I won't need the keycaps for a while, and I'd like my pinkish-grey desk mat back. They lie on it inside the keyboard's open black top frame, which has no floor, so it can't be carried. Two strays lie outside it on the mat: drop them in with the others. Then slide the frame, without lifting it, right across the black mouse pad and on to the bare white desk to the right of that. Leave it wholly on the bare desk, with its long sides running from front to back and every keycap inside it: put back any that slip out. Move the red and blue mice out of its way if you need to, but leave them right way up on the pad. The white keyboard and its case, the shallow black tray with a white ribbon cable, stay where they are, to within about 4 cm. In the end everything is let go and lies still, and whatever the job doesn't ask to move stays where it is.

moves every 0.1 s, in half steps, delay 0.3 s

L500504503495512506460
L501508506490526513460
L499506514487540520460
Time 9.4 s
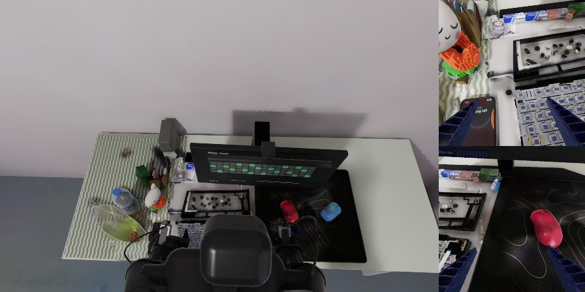C561 R553806322491556583599500510104e564744201 L442809323514560579598501482104e421745208

L499508514484550525460
L498506519482552527473
L498508519482552527489
L498510519482554527500
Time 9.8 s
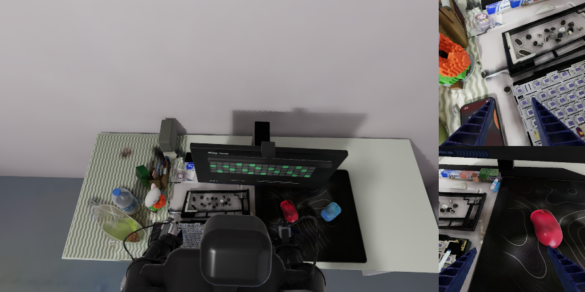C561 R553806322491556583599500510104e564744201 L442812323524569568591509460050e408746216

L495512516482552527500
L494512518482552527500
L497514518482552527500
L496512519482552527500
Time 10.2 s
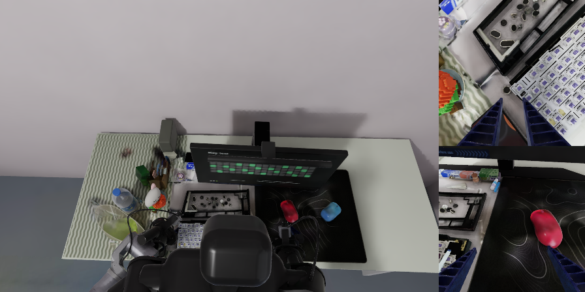C561 R553806322491556583599500510104e564744201 L442815325532583546566515426032e386744241

L497512518482552527500
L496512519482550527500
L498512516481550526500
L499508514484542521500
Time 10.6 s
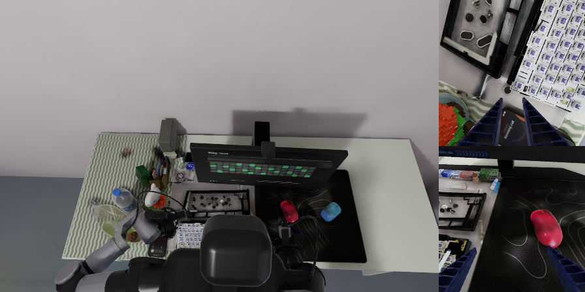C561 R553806322491556583599500510104e564744201 L441818327528594520528512405032e381741266

L499506514488532516500
L500504507494516508500
hold
hold
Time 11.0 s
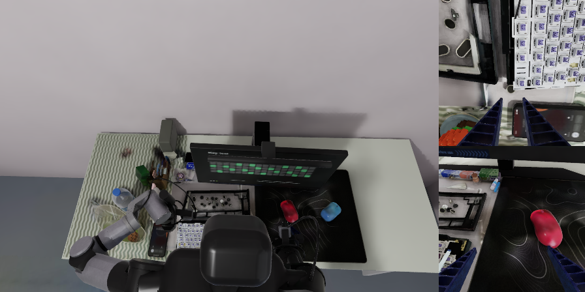C561 R553806322491556583599500510104e564744201 L441820330513599499491500400032e386742285

hold
L498514499
L497528500
L500536497
L500536497
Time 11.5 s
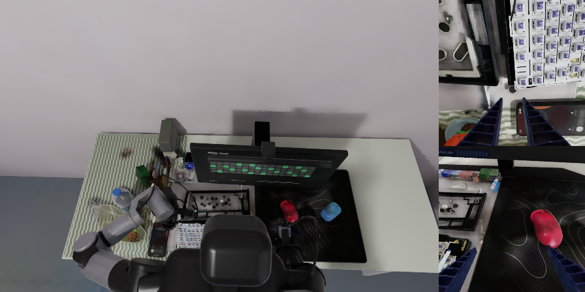C561 R553806322491556583599500510104e564744201 L441821331512599499489501401032e388743287

L500528497
L500518497
L500508500499500502469
L501504498499500502469e500494507
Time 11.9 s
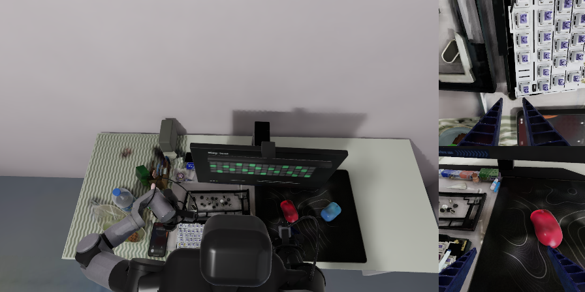C561 R553806322491556583599500510104e564744201 L440828331512599499489500401032e389745286

L502500501500500500484
L500500500500500500487
L500500500500500500487
L502500501500500500487
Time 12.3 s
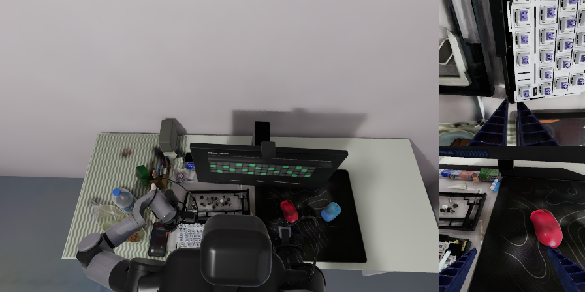C561 R553806322491556583599500510104e564744201 L440829331512599498489500401015e390745287

L502484501
L500468500
L501454508
L502450511
L502468511
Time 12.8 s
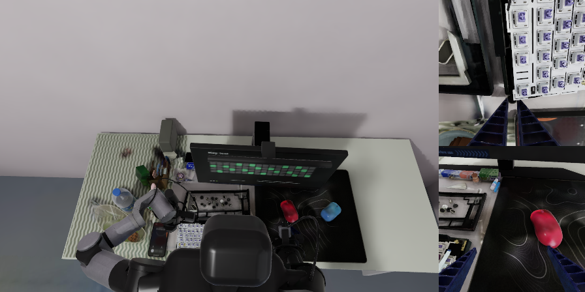C561 R553806322491556583599500510104e564744201 L440827330512599498490499401015e389744287

L501490506
hold
hold
L527500510501494496490
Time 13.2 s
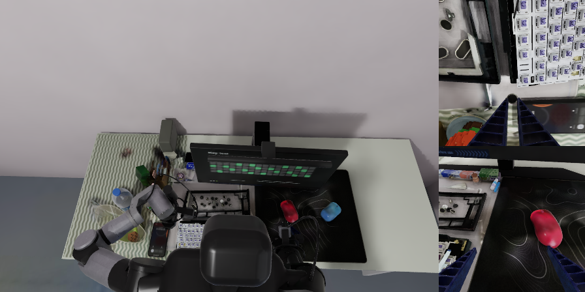C561 R553806322491556583599500510104e564744201 L440820332512599498489500401015e388742289

L555500524500488490490
L586500539500484483490
L602502547502478481490
L606502549502478481490
L602504547500480480490
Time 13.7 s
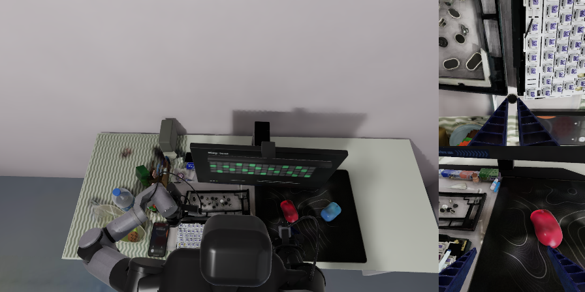C561 R553806322491556583599500510104e564744201 L451820336519598499497500400015e394746292

L580514537501486486490
L560520527500490493490
L535522516
L522520511
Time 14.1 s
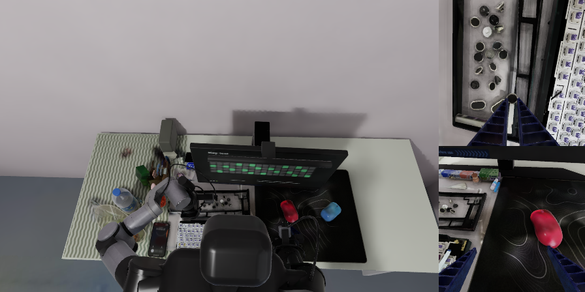C561 R553806322491556583599500510104e564744201 L472821345531595504512500401015e404752298

L506512505500500500514
L504502501500502500514
L502500501500502500510
hold
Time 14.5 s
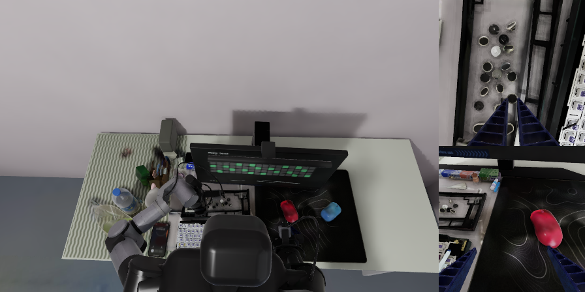C561 R553806322491556583599500510104e564744201 L477825348532595504514500401017e410755300

hold
hold
hold
hold
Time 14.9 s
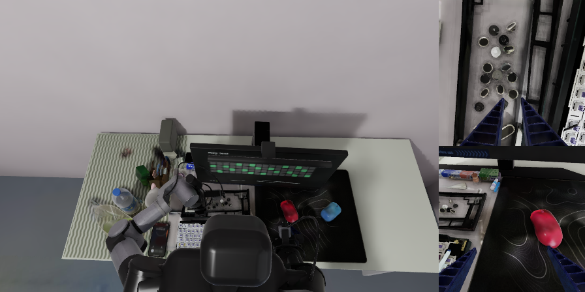C561 R553806322491556583599500510104e564744201 L477825348532595504514500401027e410754301

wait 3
L486488499501504508505
L471476498501510518505
L438476499502516527500
L410484497503518532500
L388496496502520537500
L386500495501522536500
L383502492500520537500
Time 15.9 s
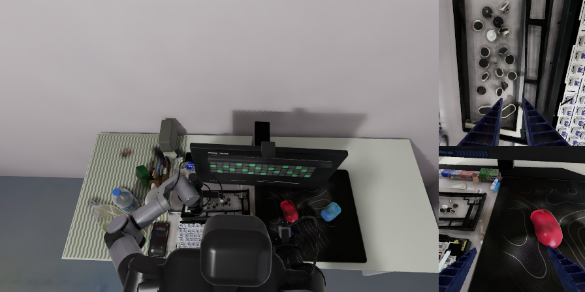C561 R553806322491556583599500510104e564744201 L467821347518598502505502400031e408751303

L385502493502520537500
L406500495501516528500e470466503
L426500492500512523500e476468505
L463498500500508513500
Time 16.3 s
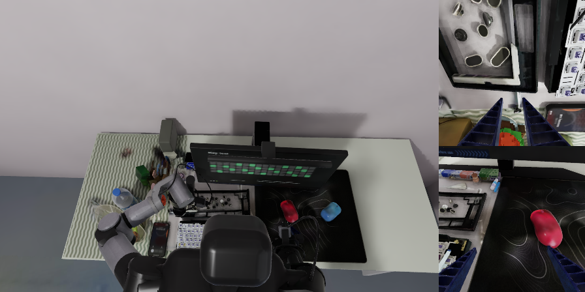C561 R553806322491556583599500510104e564744201 L443821346491600503488502401031e402745304

L491500498
hold
hold
hold
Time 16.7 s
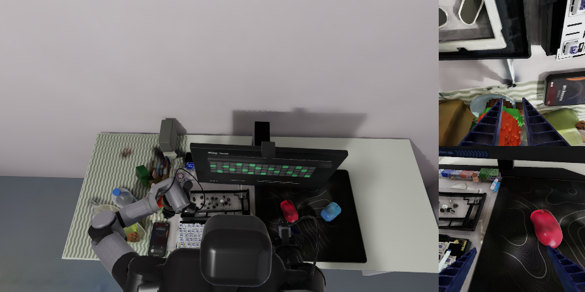C561 R553806322491556583599500510104e564744201 L431822345478597504481500402031e398740304

L498512499500488503500
L498524499501476506500
L498530499501476506500
L497530500502480504500
L497524500502488501500e509496512
L498518499e502490511
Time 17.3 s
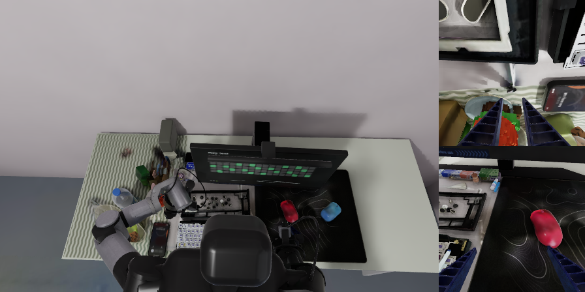C561 R553806322491556583599500510104e564744201 L431825345475597502491500400031e401742305

L496506505499500502469
L500502500500500500469
L502498501500500500484
L500500500500500500487
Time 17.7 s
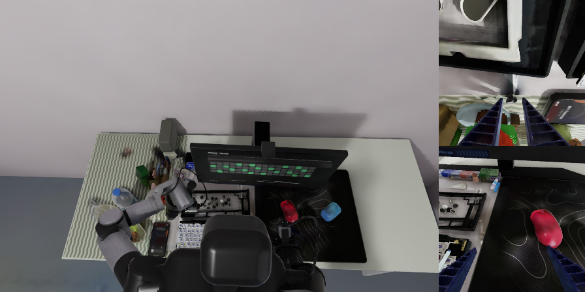C561 R553806322491556583599500510104e564744201 L430829345474597500498500400024e403743306

L500500500500500500487
L500500500500500500487
L500484500
L502468501
L514458505
L526458502
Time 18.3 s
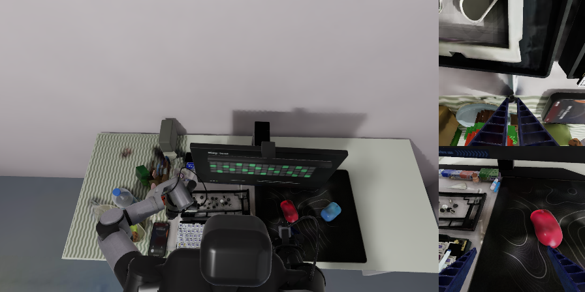C561 R553806322491556583599500510104e564744201 L430828344474597499498499400014e403742307

L519476502e501480516
L508494503e498484509
L496498502
hold
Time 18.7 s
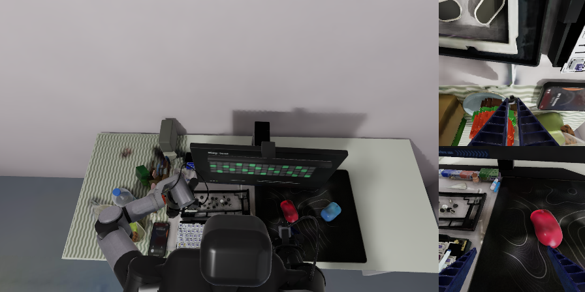C561 R553806322491556583599500510104e564744201 L434821345474597500498499400014e403740308

hold
L526500502502498487490
L552500504501498476490
L580498507500496463490
L598498509500494453490
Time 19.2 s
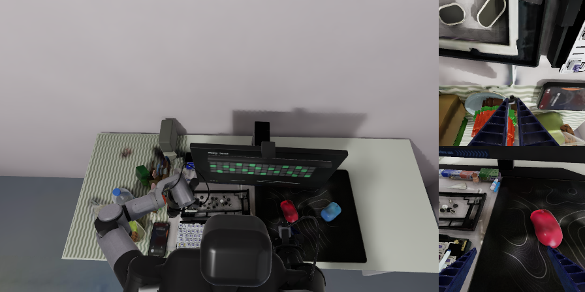C561 R553806322491556583599500510104e564744201 L435821345478597500498500400014e402739309

L600500507502494451490
L594502508501496456490
L576510505500498467490
L555518506500496480490
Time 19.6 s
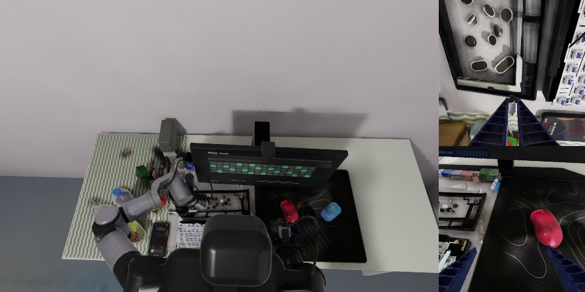C561 R553806322491556583599500510104e564744201 L454821347509600501502500400014e402740307

L532522501500498490490
L517520500
L506512499500500500514
L503504500500500500514
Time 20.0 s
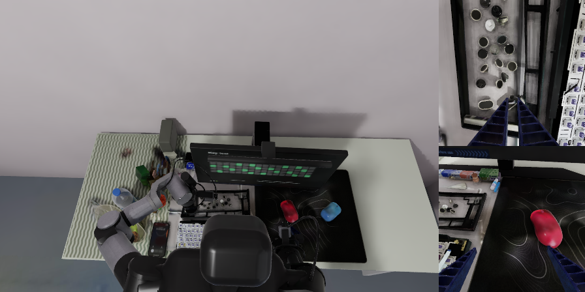C561 R553806322491556583599500510104e564744201 L466823348526597501503500400014e403744305

L500502500500500500511
hold
hold
hold
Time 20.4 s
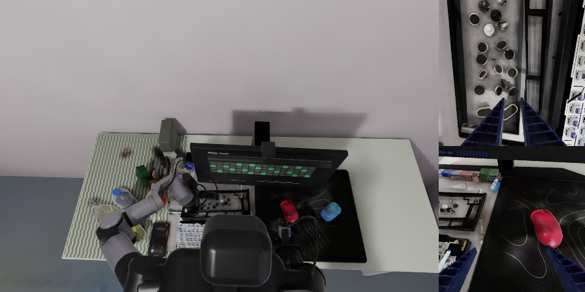C561 R553806322491556583599500510104e564744201 L468825348526597501503500400027e404745305

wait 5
R533504510496514502490 L497484498500496500500
R564508518493526502490 L495468494501492498500
R598508533492540504495 L484460481503480492500
R621512539488550506500 L475460466504468488500
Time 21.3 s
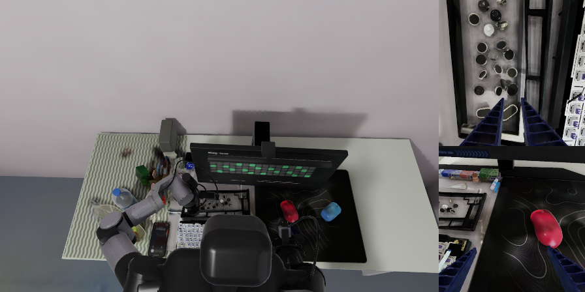C561 R555807322494557582600501506100e563747203 L468824347526597501504500400027e402745303

R630512543488554503500e506572579 L468468453505460486500
R632512544488554503500e529568594 L467472448508456483500
R628512546489552504500 L465476444506454482500
R629510545488554506500 L466476445505456484500
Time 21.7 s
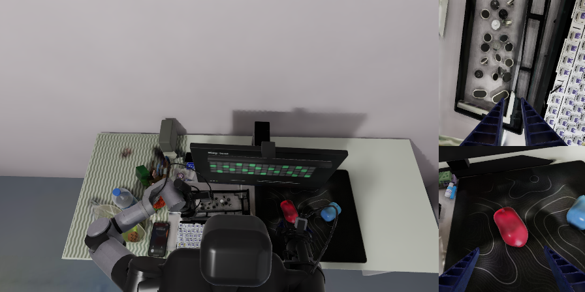C561 R579810328520565574596504471095e559758214 L463816342532594511527502404027e392742294

R628512543488552506500e558536626 L472480454504464488500
R628510543489552504500e573516625 L479484464503472490500
R608510533488542503500 L489492482502486494500
R583508530492534504500 L496498492
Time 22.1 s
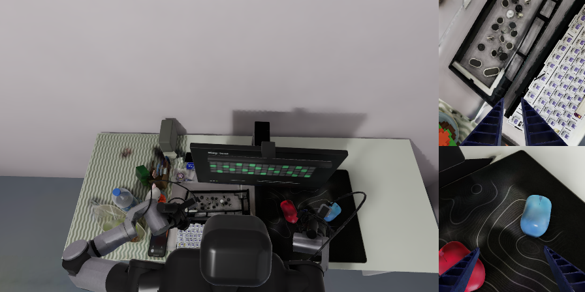C561 R606813337542573554577504436095e565769237 L456812331536589526557501418027e381738278

R544504515496518502500
R511500506e514496511
Re511496498
hold
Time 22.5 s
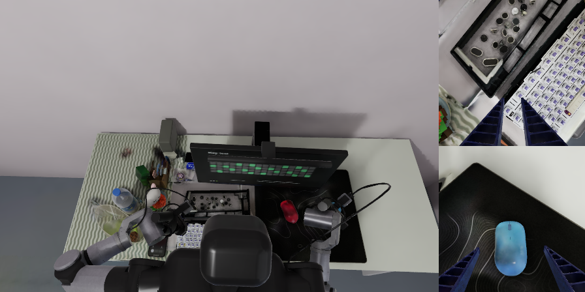C561 R623814342552576538559500419095e574770254 L454811329537588529562500421027e379736272

R500504497
R502504497
R501502498
hold
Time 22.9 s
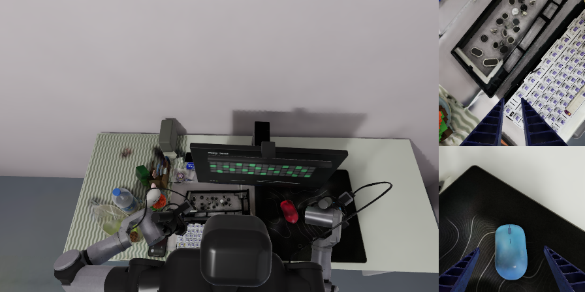C561 R623814342552577538559500419095e575770255 L454811329537588529562500421027e379736272

hold
R500514503500496500500
R499530504500490500500
R499544502498492499500
R501550498498496499500
R498544499e509496492
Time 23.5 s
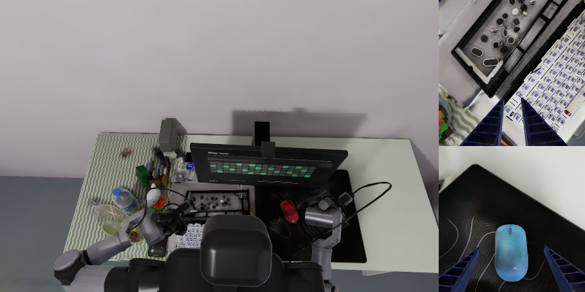C561 R623817343550576540562501421095e575770255 L454811329537588529562500421027e379736272

R500536497e512494494
R501518498500498500460
R500506497500500500460
R501500498500500500460
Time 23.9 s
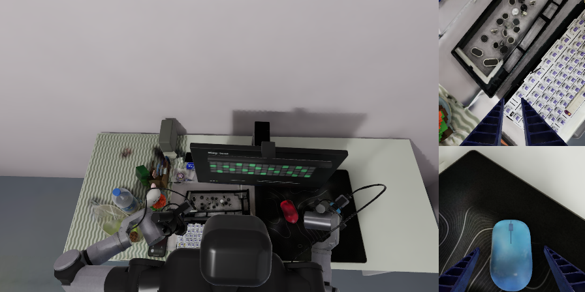C561 R623826343550576541563500422095e576769253 L454811329537588529562500421027e379736272

R500498500500500500479
R499498502500500500480
R499500502500500500480
R499500502500500500480
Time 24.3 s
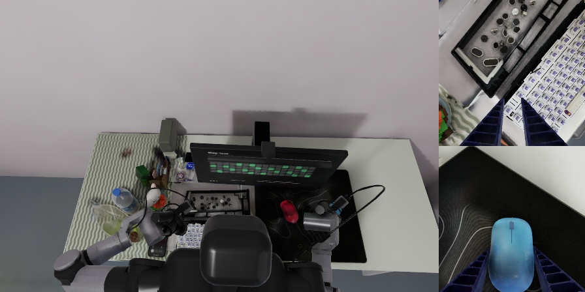C561 R623827343550577541563500422061e576769253 L454811329537588529562500421027e379736272

R499470502
R499442502
R504454508
R501484508
R499498504
R500498503
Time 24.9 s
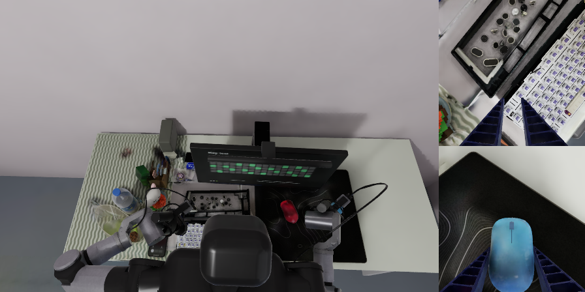C561 R623820342550577540563500422061e578768252 L454811329537588529562500421027e379736272

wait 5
R482498481500484500490
R464498461500470500490
R448502429498456499490
R434502415500446500490
R429504404498442499490
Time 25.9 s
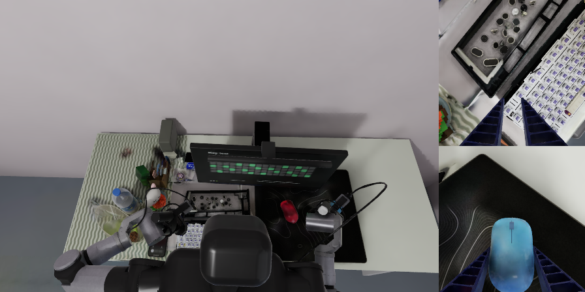C561 R620820341546577545569500428061e578767247 L454811329537588529562500421027e379736272

R429504404498442499490
R432506407497444500490
R437508410497448500490
R454520435498464499490
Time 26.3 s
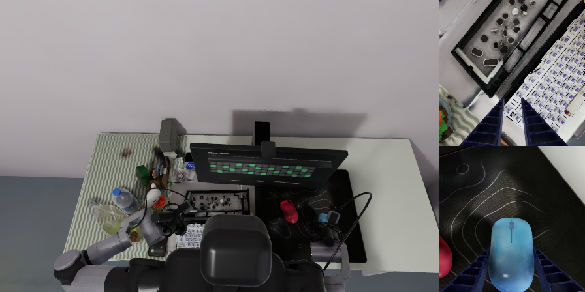C561 R604820322521576562594500467061e583752220 L454811329537588529562500421027e379736272

R469532454497478500490
R485530476497490500490
R498528489
R498516499500500500522
